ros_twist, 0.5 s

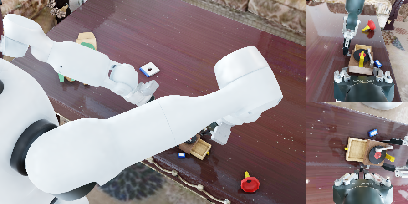R 519 -260 23, 18 36 -92, -17 93 33, 12. L 461 -204 14, 5 -77 -63, -100 -9 3, 70. Camera -165 -493 1064, 52 34 -78, 54 -84 0

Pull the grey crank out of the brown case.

right_twist: {linear: {x: -0.001, y: -0.001, z: 0.000}, angular: {x: -0.01, y: 0.00, z: 0.00}}
right_gripper: {position: 0.014}
left_twist: {linear: {x: 0.001, y: 0.001, z: -0.001}, angular: {x: -0.01, y: 0.00, z: 0.01}}
left_gripper: {position: 0.027}
